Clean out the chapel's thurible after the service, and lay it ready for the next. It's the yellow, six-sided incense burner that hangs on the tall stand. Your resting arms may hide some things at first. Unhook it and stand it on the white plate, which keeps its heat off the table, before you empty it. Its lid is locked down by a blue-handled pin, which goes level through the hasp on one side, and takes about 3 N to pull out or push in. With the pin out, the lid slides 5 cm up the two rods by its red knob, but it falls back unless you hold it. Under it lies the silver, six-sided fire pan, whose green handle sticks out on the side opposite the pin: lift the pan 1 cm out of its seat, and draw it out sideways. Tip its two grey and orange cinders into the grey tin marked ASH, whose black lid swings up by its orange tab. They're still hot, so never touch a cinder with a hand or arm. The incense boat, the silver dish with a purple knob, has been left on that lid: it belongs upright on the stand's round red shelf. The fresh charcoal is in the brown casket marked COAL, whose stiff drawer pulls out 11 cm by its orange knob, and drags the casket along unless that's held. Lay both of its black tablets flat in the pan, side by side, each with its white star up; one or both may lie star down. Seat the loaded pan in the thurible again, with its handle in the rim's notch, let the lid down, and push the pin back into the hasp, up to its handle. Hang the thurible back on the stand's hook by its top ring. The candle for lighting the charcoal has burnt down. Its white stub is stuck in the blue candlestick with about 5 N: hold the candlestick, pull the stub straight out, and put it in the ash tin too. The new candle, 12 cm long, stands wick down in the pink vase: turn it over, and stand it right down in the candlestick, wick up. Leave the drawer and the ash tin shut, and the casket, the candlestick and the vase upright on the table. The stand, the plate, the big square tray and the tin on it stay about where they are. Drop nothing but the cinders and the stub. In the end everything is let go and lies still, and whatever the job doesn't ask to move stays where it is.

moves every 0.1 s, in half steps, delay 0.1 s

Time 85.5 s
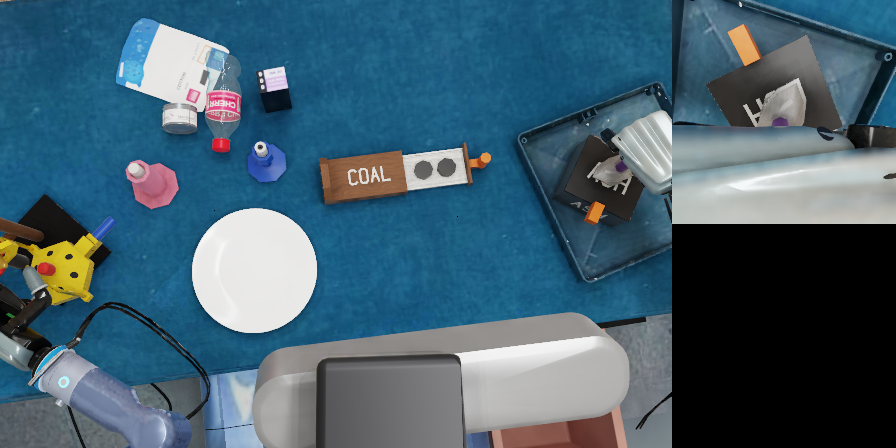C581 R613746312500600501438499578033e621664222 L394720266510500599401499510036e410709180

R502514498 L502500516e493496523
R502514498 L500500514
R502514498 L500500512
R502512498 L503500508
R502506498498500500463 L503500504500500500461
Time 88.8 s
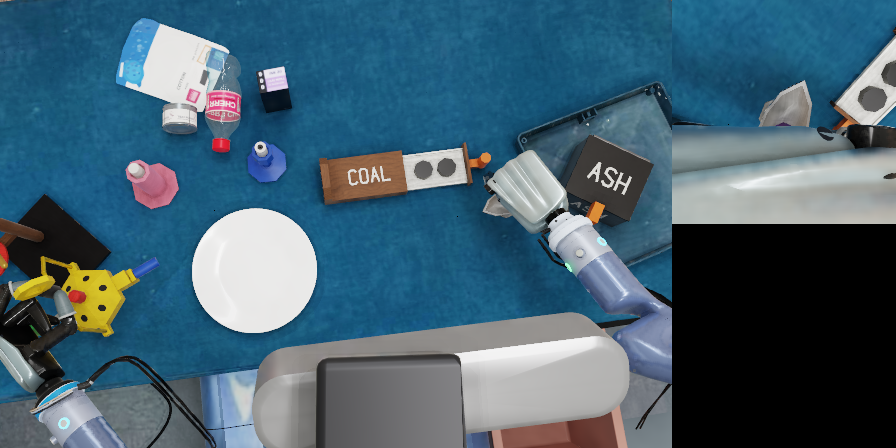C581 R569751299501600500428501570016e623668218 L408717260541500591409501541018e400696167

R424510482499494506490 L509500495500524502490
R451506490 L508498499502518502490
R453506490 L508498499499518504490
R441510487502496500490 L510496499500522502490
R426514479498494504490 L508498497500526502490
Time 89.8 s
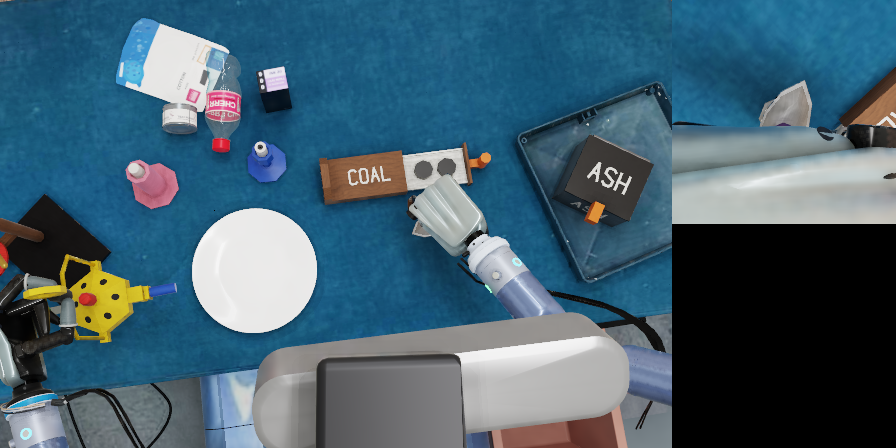C581 R540757291500600500423500564016e614679229 L411718258571498571429502571018e389673165

R453506490500496502490 L510498499499518504490
R443510487 L514498500500524500490
R430514481500494500490 L514500500499526504490
R453508488 L512500500499518504490
R457510491500496500490 L518498502502522502490
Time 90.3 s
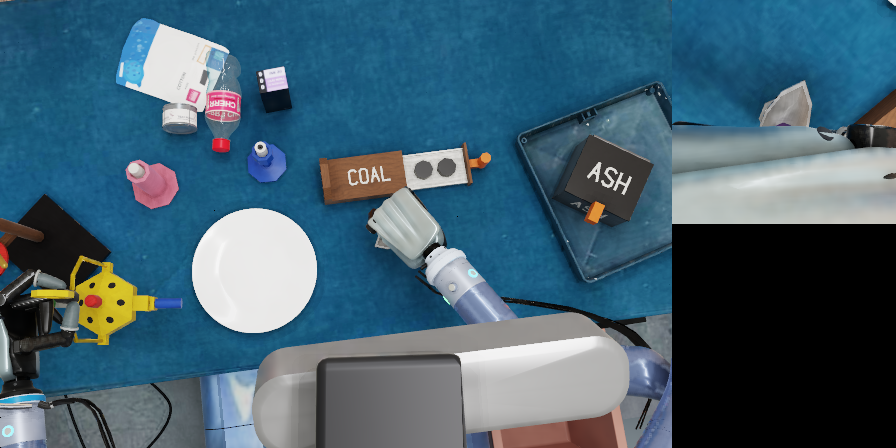C581 R527760287500600500421500561016e606685235 L413718258581499558442502581018e387665168

R447514489 L526496503502532500490
R453510488 L522498501500526502490
R480512497502498502490 L528498504499528504490
R498518504 L537496507500536500490
R500524500 L551494512502540502490
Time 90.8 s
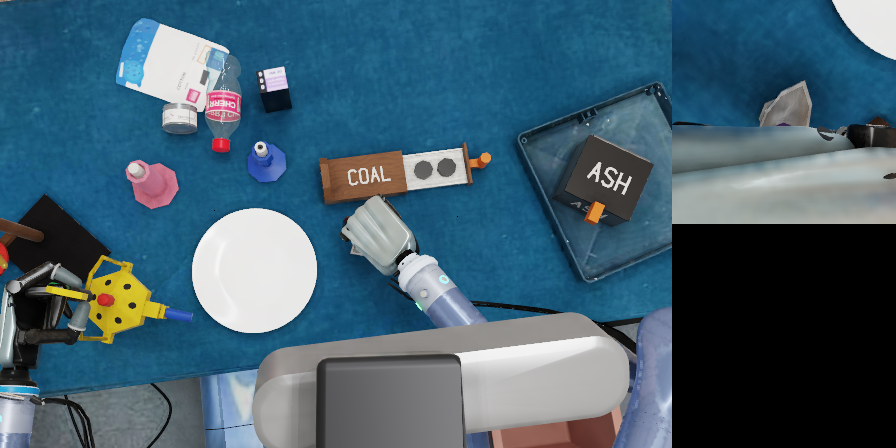C581 R517764285499600501419499559016e599691238 L418718259593498537463503593018e385659174

R500524500 L557494513501540504490
R502514502 L566490518502540500490
L570490521502540500490
L549492514502526502490
L549496512502524502490
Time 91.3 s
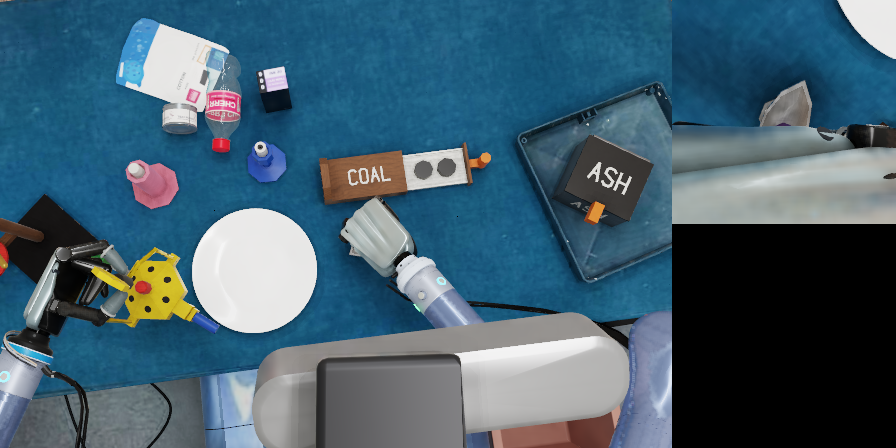C581 R517767285499600501419498559016e598694237 L433716263600498505495502600018e384657187

L560496518500530500490
L557494515500526498490
L555502513500524500490
L563508514500528500490
L567504514502528498490
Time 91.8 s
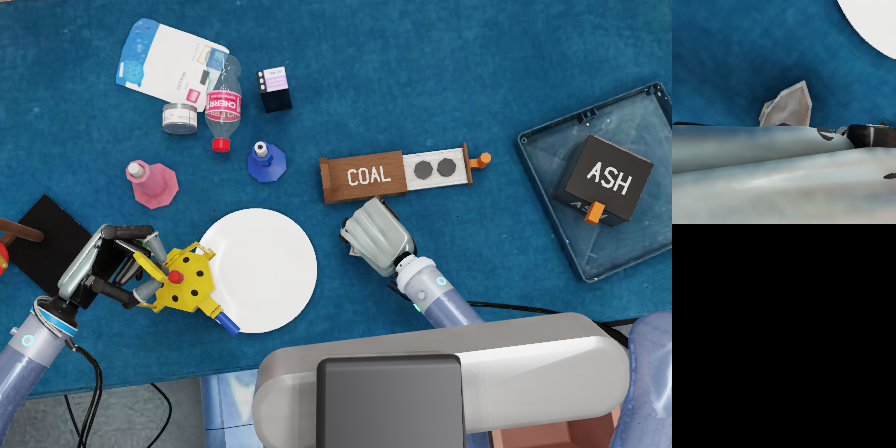C581 R517767285499600501419498559016e598694237 L445716267599498483517502599018e386657198

L565510514502524498490
L559516511500520500490
L553514509500518500490
L543510507500516498490
L536508505500512498490
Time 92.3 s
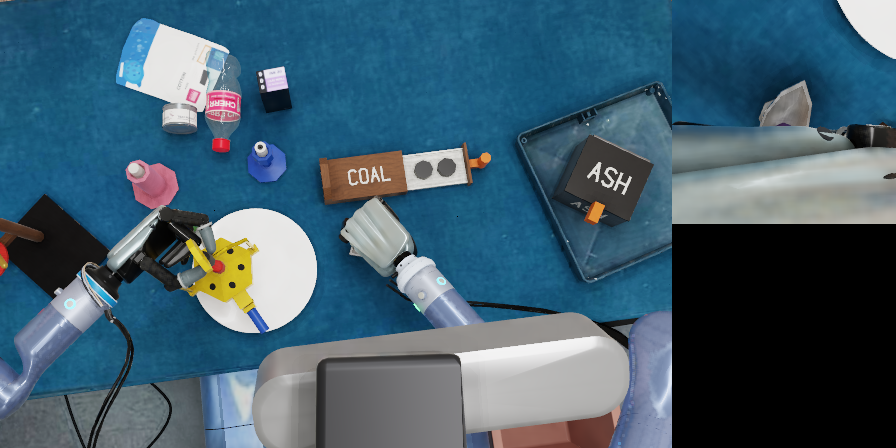C581 R517767285499600501419498559016e598694237 L459719271594498466534502594018e390662210

L530506502500510500490
L524504501500508500490
L518504502500508498490
L516504502500506498490
L518502500502506500490
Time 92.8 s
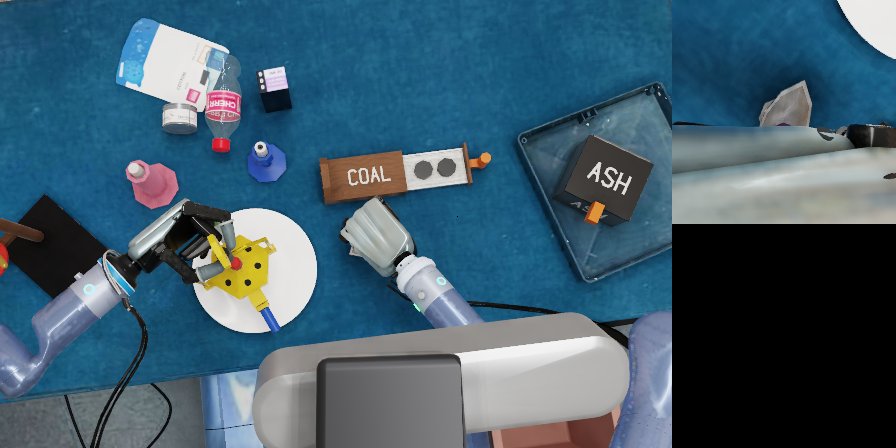C581 R517767285499600501419498559016e598694237 L464721272591498459541502591018e393664215

L518500500
L516502500500506498490
L512500502
R502502500498500498530 L508498499
R502502500498500498530 L504496497
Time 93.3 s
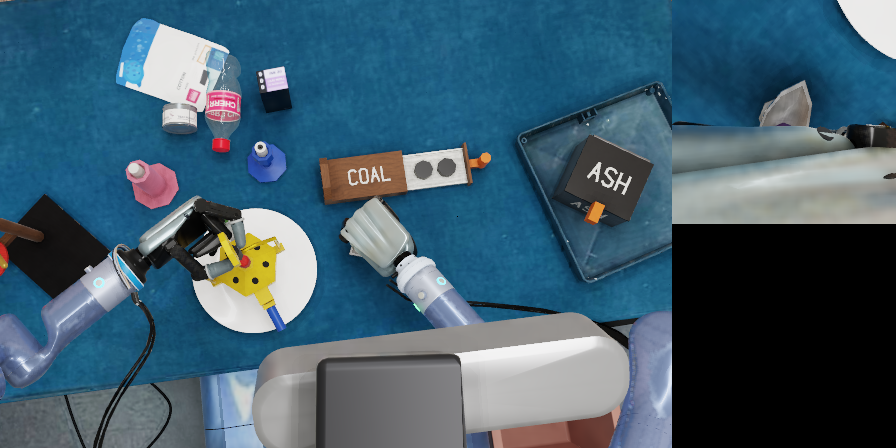C581 R517767285499600501419498559016e598694237 L467722273590498457543502590018e394665217

R502502498500500500518 L504496497
R500496502502500500505 L504496497
R500496502 L504496497
R500496502 L504496497
R498496502 L504498497
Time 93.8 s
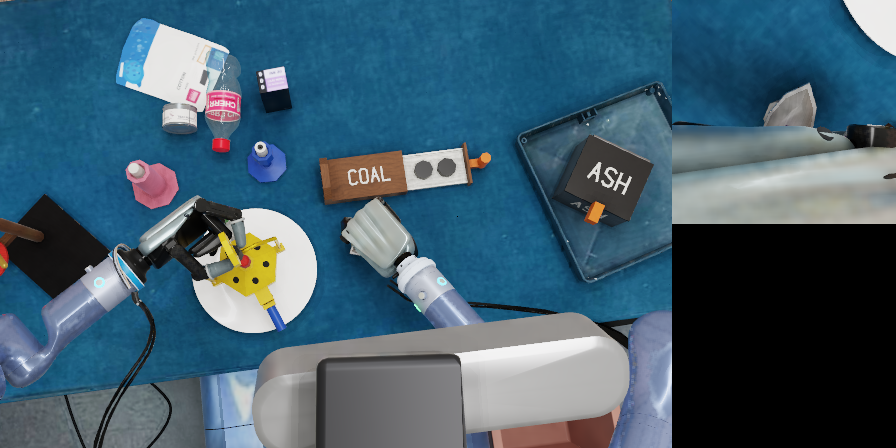C581 R517768285500600500419500559034e598693237 L467722273590498456544502590018e394665217

R498496502 L502498496
R498496502
R498496502
R498496502
R498496502
R498496502
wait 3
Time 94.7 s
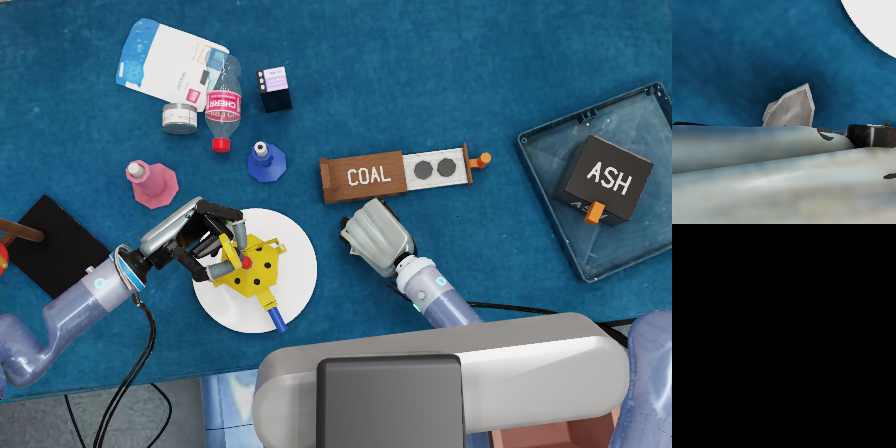C581 R517767285500600501419499559035e598693237 L468722273590497456544501590018e394666217

hold
L500512500
L500520500
L500518502
L500514502
L500514500
L500516500
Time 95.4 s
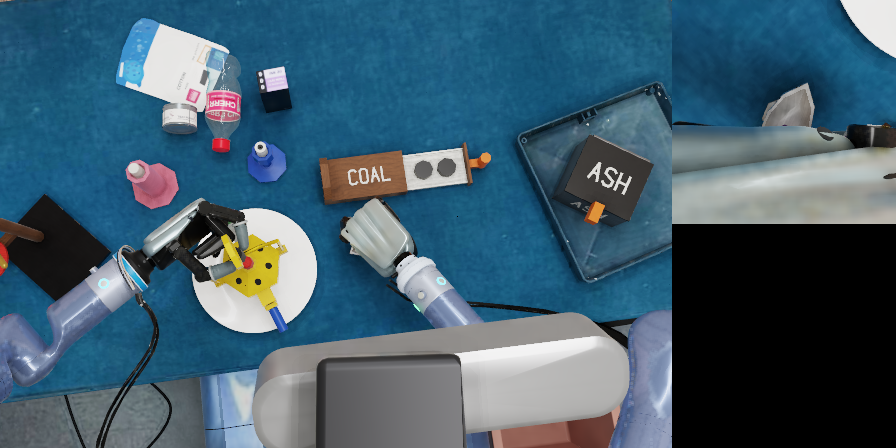C581 R517767285500600501419499559035e598693237 L468725273590498456544501590018e395669218

L500510500
L498510502
L498512502
L500512500
L500506500500500500530
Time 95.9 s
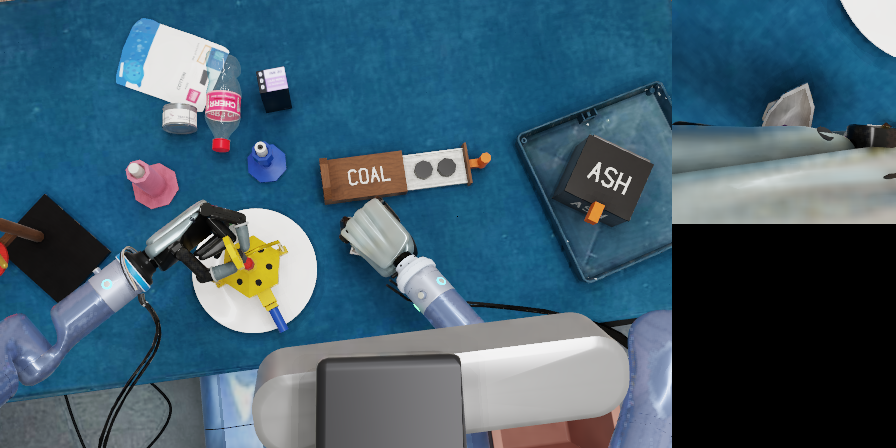C581 R517767285500600501419499559035e598693237 L468728273590498456544501590018e396671218

L498502500500500500530
L498502502500500502520
L498506502500500502506
L498506502
L498506500
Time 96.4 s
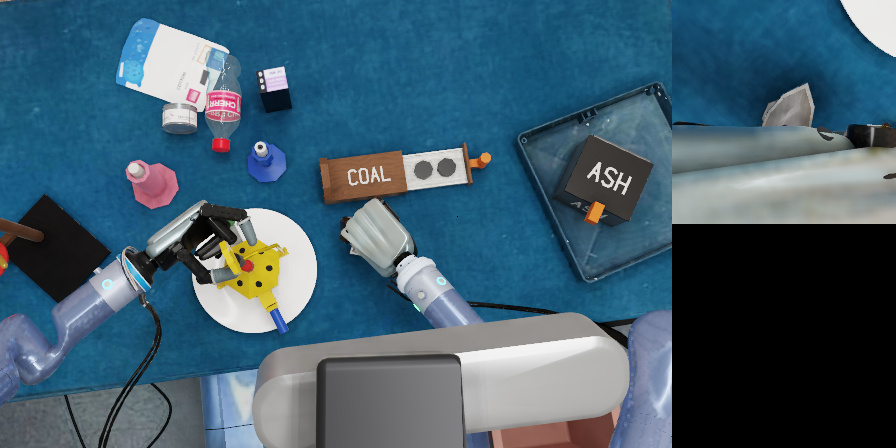C581 R517767285500600501419499559035e598693237 L468728273590497456544500590036e396672218

L498506500
L498506500
L498506500
L498506500
L498506500
L500506500
L500506500
L498504500
L498504502
L498504502
L498504500
L498504500
L498504500
L498504500
L498504500
L500504500
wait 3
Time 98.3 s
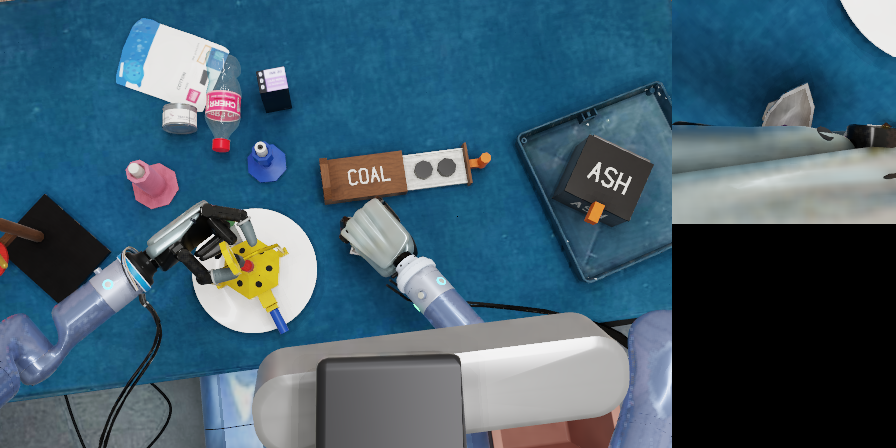C581 R517767285500600501419499559035e598693237 L468728273590498455545501590036e396672218

L474502513
L448502526
L436496528502494502500
L439490521503492504500
L458492511504494502500
L473478493507482505500
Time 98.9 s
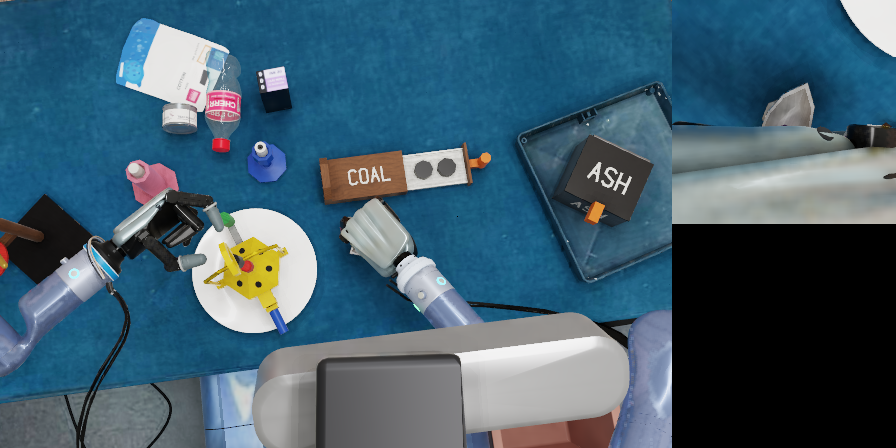C581 R517767285500600501419499559035e598693237 L455728278591499459541501591037e395671216

L481460475509470507500
L484452468507462507500
L493454463507460507500
L501462460507460507500
L501468464507460505500
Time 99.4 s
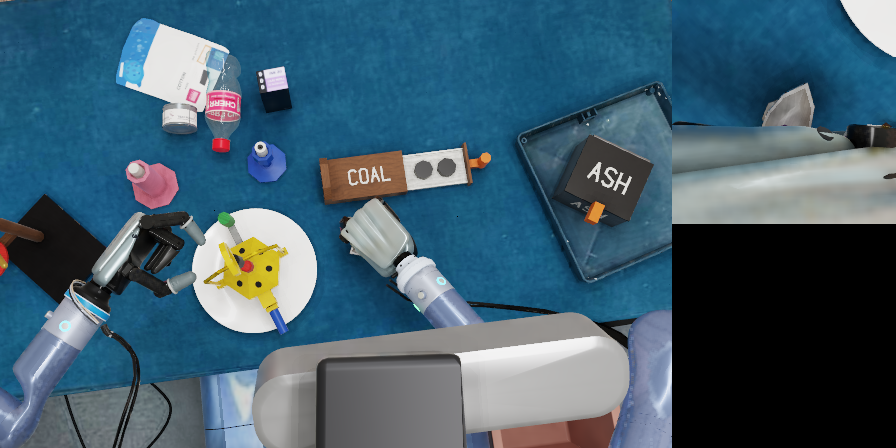C581 R517767285500600501419499559035e598693237 L454719270598512485516494599037e387663200

L504496484506464503500
L506520503504470499500
L507522509504478499500
L505518511504486499500
L503514510502490498500
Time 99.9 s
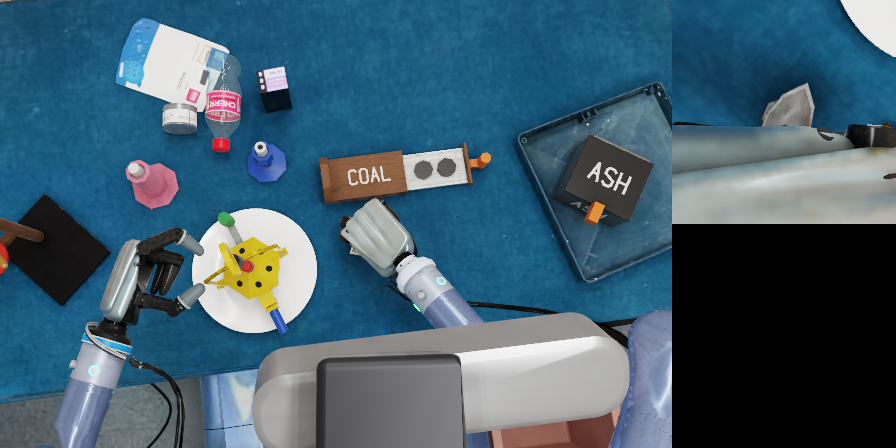C581 R517767285500600501419499559035e598693237 L455721267598517510492488599037e386673186

L501514510502494500500
L501510508502494498500
L501510508
L499510508502496500500
L499512508502494502500
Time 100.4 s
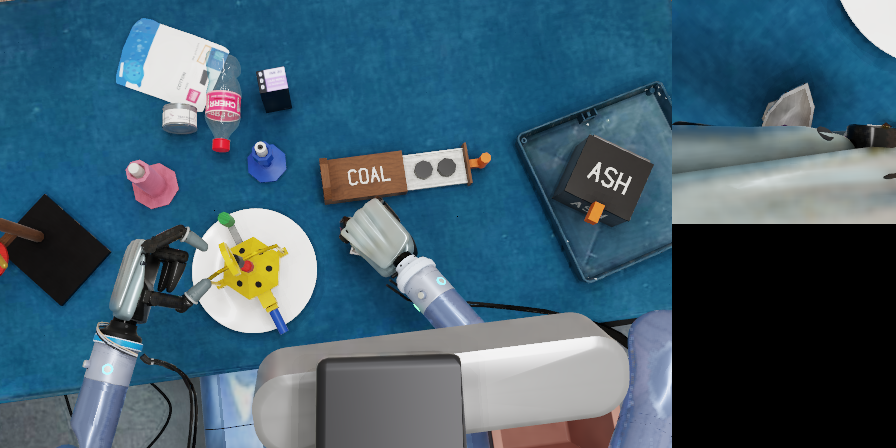C581 R517767285500600501419499559035e598693237 L456724268597517515487487598037e388679185

L501508506
L499502504
L496500501
L496500501
hold
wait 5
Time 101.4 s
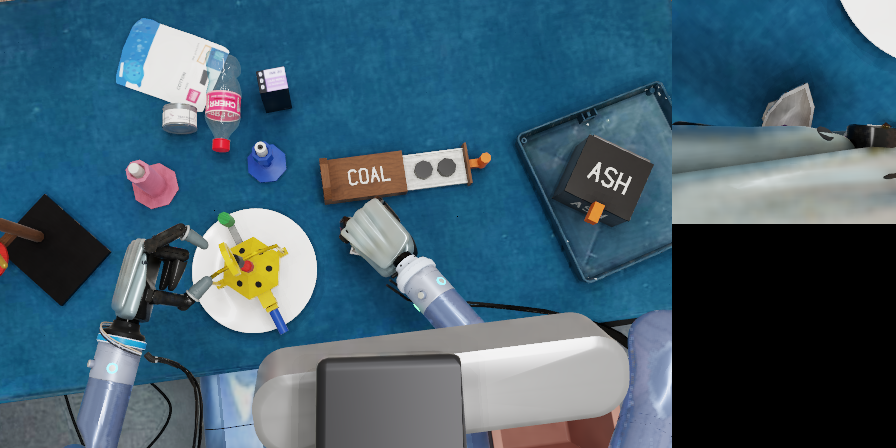C581 R517767285500600501419499559035e598693237 L456726269597518518485486598037e389682185

hold
L516502504
L531504506502500498500
L526500503
L522502503
L522504505
L524504503501500496500
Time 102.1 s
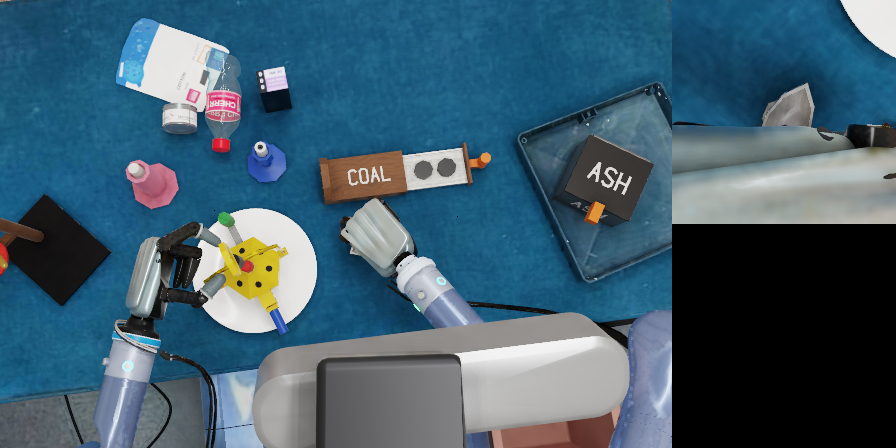C581 R517767285500600501419499559035e598693237 L460727270597517518484485598037e391686186

L518502502
L514502502
L514502502
L516504502
L516502502
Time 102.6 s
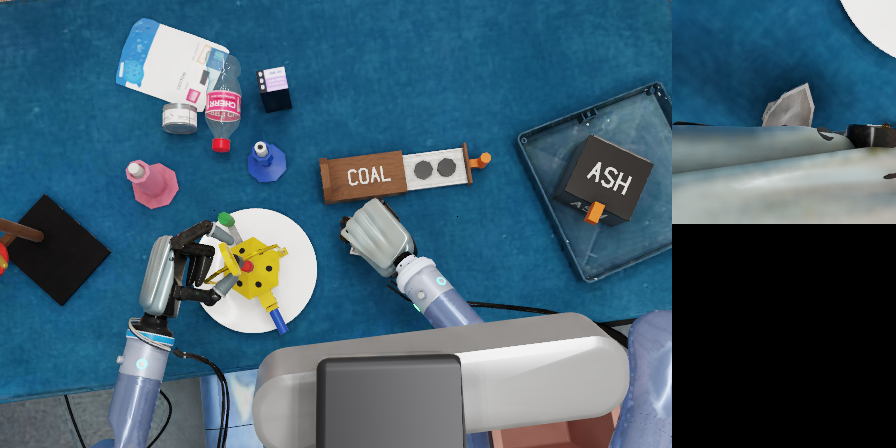C581 R517767285500600501419499559035e598693237 L464728271597516518484485598037e393690187

L514502502
L508502501500502498460
L504500501500502498460
L502502498500500502487
L502500498500500502487
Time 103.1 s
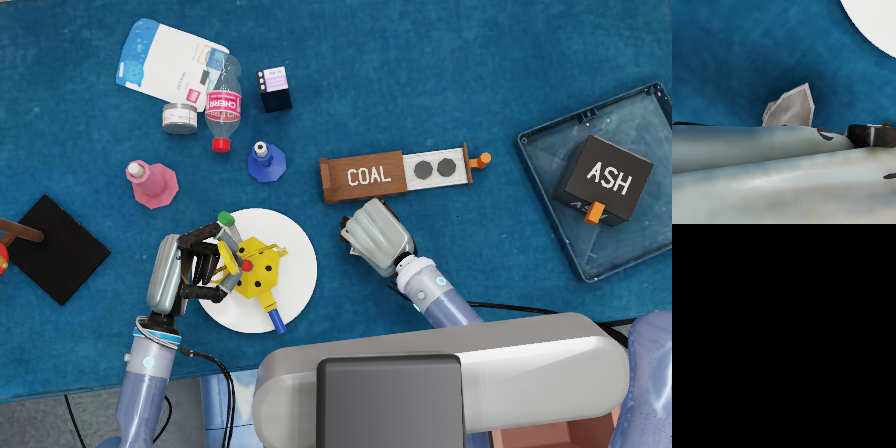C581 R517767285500600501419499559035e598693237 L467728271597515518484485598019e394692188

L500500500500500500487
hold
hold
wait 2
L500498500500516500490
L500496500500532500490
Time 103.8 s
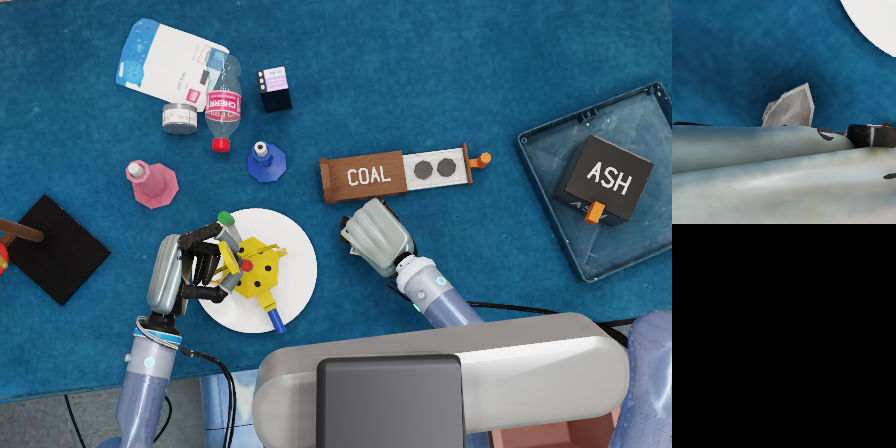C581 R517767285500600501419499559035e598693237 L467728271597515518484485598019e395692188

L498498502501540504490
L500500502503540504490
L500502502503540506490
L500500502503540506490
L499500504505540507490
